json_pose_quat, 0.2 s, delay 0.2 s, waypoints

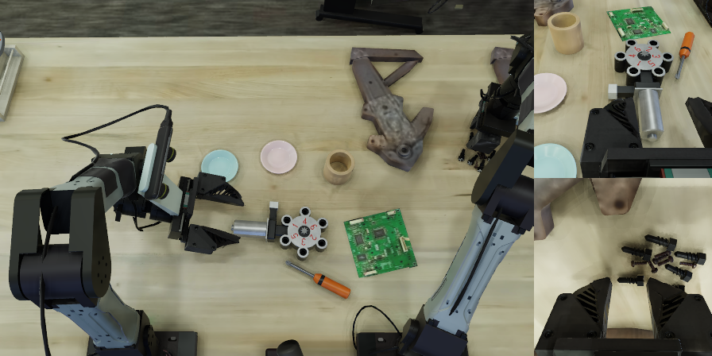R 444 -429 12, 0 1 -100, -95 32 0, 39. L 232 78 87, -8 -95 -31, -100 9 1, 58. Camera -14 7 893, 38 1 -93, 1 -100 -1
{"right": {"position": [0.444, -0.429, 0.012], "rotation": [0.003, -0.583, 0.812, 0.002], "gripper": 0.039}, "left": {"position": [0.232, 0.078, 0.087], "rotation": [0.436, 0.549, -0.594, 0.394], "gripper": 0.058}}

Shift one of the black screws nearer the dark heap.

{"right": {"position": [0.441, -0.428, 0.049], "rotation": [0.000, -0.584, 0.812, 0.007], "gripper": 0.038}, "left": {"rotation": [0.435, 0.550, -0.596, 0.391]}}
